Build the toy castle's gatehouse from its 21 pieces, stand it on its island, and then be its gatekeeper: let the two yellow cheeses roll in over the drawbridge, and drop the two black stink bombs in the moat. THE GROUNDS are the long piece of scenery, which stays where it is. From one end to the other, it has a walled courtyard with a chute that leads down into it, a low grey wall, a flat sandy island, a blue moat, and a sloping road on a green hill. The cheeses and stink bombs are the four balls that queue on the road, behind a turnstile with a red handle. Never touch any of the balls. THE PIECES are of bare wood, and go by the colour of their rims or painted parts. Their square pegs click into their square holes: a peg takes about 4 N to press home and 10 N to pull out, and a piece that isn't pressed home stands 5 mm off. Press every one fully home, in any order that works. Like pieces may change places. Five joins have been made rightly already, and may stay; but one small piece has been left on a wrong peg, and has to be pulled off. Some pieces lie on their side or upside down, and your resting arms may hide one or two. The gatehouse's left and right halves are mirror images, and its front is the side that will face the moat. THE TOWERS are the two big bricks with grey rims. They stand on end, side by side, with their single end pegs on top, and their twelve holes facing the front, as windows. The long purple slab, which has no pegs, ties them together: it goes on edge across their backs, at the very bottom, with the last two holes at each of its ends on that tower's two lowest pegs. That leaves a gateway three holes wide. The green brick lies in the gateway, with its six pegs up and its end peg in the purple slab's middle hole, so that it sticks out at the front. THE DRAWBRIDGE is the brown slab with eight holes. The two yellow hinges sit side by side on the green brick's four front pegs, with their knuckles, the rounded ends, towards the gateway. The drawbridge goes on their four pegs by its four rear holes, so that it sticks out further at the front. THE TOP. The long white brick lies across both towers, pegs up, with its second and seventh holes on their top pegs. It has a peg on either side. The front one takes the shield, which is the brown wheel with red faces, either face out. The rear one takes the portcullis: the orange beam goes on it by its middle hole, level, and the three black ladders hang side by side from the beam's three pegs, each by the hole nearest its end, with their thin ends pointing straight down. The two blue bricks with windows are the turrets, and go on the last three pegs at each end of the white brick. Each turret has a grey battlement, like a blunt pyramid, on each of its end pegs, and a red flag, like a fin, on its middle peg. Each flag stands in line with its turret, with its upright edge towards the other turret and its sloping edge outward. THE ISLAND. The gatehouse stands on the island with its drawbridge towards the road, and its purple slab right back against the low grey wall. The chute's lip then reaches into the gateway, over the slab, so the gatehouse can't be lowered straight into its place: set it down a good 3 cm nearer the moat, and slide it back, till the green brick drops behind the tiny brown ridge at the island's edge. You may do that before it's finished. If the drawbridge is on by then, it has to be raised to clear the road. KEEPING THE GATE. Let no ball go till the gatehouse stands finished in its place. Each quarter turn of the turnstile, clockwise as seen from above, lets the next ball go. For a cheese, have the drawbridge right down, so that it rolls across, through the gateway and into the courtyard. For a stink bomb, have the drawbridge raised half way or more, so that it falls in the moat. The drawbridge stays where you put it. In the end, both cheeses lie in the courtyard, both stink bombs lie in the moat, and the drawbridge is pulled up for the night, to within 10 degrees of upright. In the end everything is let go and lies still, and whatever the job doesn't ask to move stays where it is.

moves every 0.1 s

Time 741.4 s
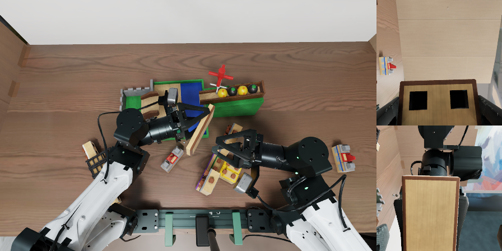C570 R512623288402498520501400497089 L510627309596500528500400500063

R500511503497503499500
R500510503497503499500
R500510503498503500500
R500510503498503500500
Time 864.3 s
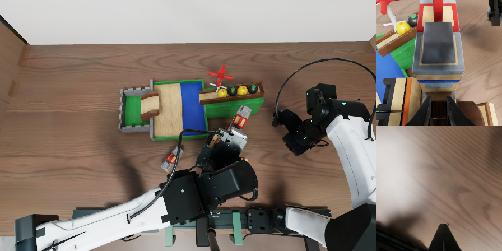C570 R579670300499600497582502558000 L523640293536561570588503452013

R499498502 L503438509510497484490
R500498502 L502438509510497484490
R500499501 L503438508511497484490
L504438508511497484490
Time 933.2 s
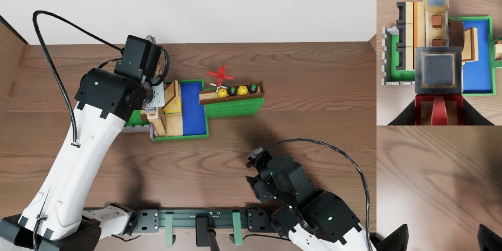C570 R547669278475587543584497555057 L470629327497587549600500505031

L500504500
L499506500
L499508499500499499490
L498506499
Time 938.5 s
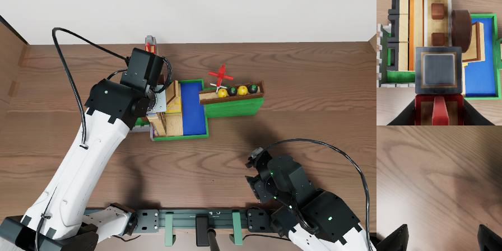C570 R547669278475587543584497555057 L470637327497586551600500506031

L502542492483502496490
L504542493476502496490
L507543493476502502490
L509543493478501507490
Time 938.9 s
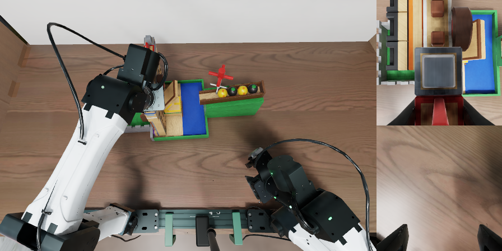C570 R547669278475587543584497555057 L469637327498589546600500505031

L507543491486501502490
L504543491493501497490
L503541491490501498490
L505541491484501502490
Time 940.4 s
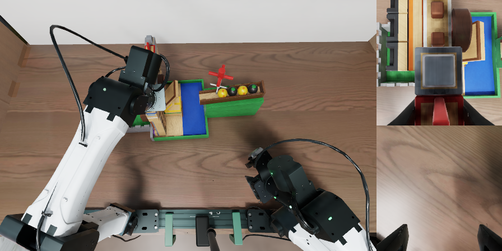C570 R547669278475587543584497555057 L470637328498587549600500505031

hold
L500498500
L500498500
L500498500
L500498500
L500498500
hold
L500498500
L500498500
L500498500
hold
L500498500
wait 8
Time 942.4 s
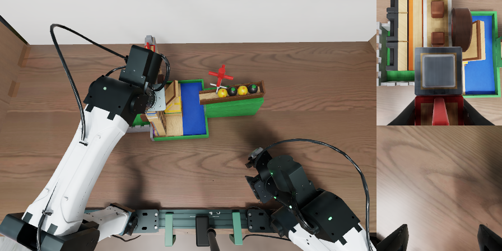C570 R547669278475587543584497555057 L470637328498588548600500505031

L500498500501500500528
L500498500501500500528
L500499501501500499516
hold
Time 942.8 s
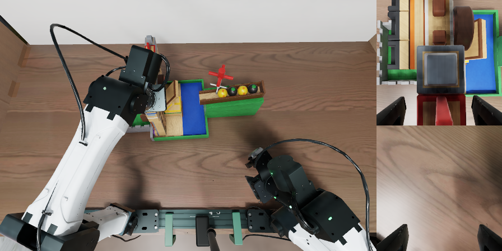C570 R547669278475587543584497555057 L469637327497588547600500505057

hold
hold
L501498501
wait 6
L501491496
L501484492
L501473486
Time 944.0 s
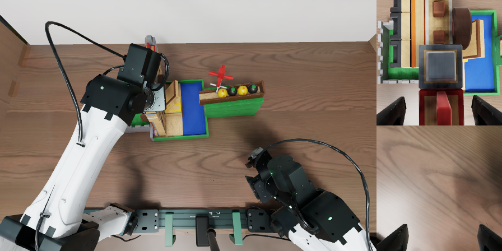C570 R547669278475587543584497555057 L469634326497588547600500505057

L501466482
L504457481503499499500
L506453482504499499500
L512448500509498497500
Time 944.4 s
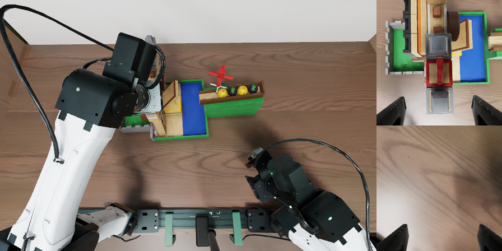C570 R547669278475587543584497555057 L470618320500587550600498504057

L516447519513497496500
L525460533512493498500
L531475537509489501500
L532502531505486505460
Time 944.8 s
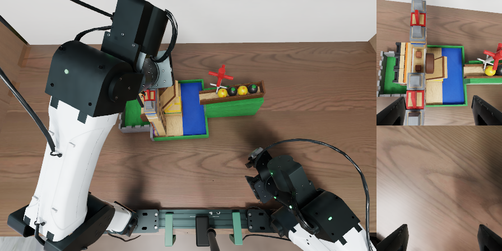C570 R547669278475587543584497555057 L479602329502578563599492507046

L527522524502483509460
L522532518500482511465
L517536514501482513482
L513540509502484515500
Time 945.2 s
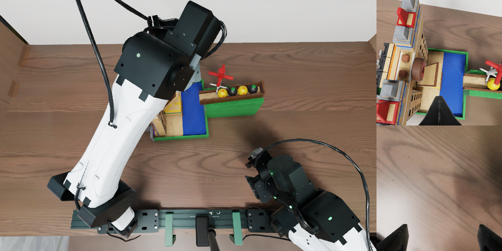C570 R547669278475587543584497555057 L489611334486577562598501520000

L510544505501485517500
L506536505501489514500
L503540504501491515500
L501544500501492516500
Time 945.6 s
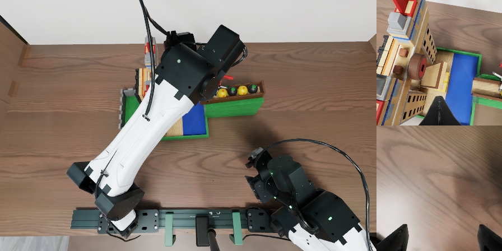C570 R547669278475587543584497555057 L492622336472574561595512529000

L501550496500493519500
L500537497501494515500
L495538498500496515500
L490542497500496515500
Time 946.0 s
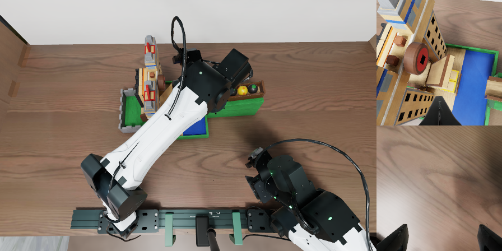C570 R547669278475587543584497555057 L492633335460570559591524533000

L488545494498498516500
L490532493499498513500
L489524496500499510500
L489520499501499507500
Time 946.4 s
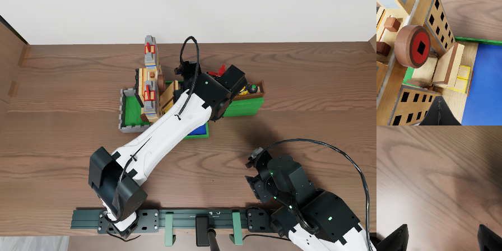C570 R547669278475587543584497555057 L489644334454567557588532534000

L487520498500500507500
L486515497499500507500
L486510497499500507500
L485507499500500506500
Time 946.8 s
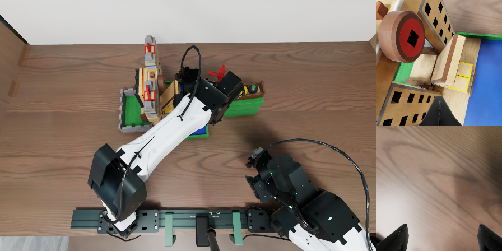C570 R547669278475587543584497555057 L488649335453567557588533534000

L486506501500500506500
L485505501500500506500
L486505502500500506500
L486506500499500506500
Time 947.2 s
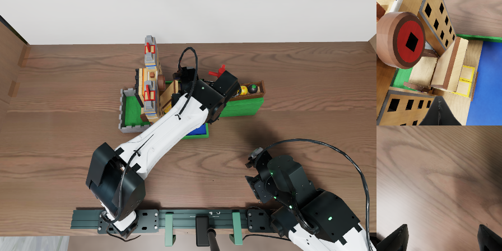C570 R547669278475587543584497555057 L487651336452567557588533534000

L488504499499500505500
L490503497499501505500
L491502496499501505500
L491502496499500505500
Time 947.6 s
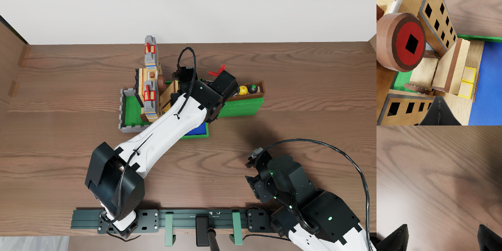C570 R547669278475587543584497555057 L486651337452566557588534534000

L491501496500500505500
L491501496500500505500
L491502496500500504500
L491501496500500504500
L491501496499500505500
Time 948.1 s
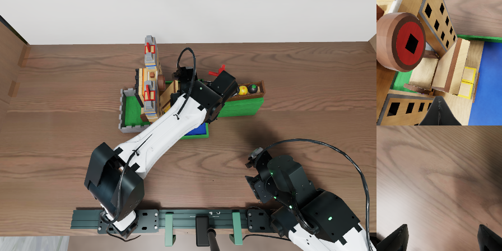C570 R547669278475587543584497555057 L486651337452566558588534533000

L491501496499500505500
L491501496499500505500
L491501496499499505500
L491501496499499505500
L492501497500499504500
L492501497500499504500
L492501496500499505500
L491501496499499505500
L491501496499499505500
L492501497500499504500
L492501497500499504500
L492501497500499504500
L492501497500499504500
L491501496499499505500
L492501496499499505500
L492501497500499504500
L492501498500499504500
L492501497500499504500
L492501497500499504500
L492501497500499504500
L492501497500499504500
L492501497500499504500
L492502497500500504500
L494501497500500503500
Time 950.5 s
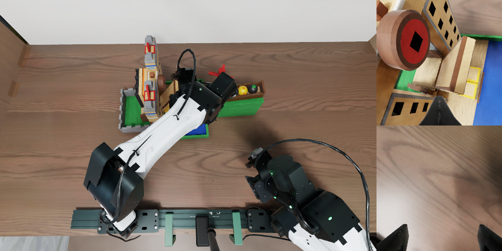C570 R547669278475587543584497555057 L485652336450565557587536534000

L496500498
L498498500
L498499500
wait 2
L494505505
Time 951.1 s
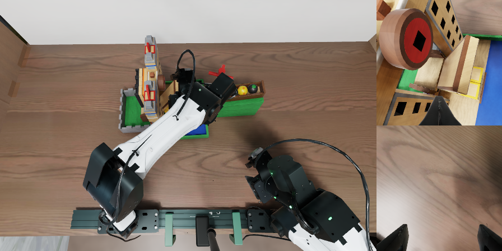C570 R547669278475587543584497555057 L484652336450565558587536534000

L490510510
L486513511
L487513510498501503500
L497511509497502503500
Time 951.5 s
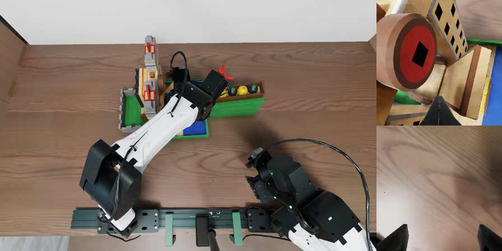C570 R547669278475587543584497555057 L480655340449564558586536536000

L507510509498502502500
L518513507498502502500
L527516508
L527515507500502499500
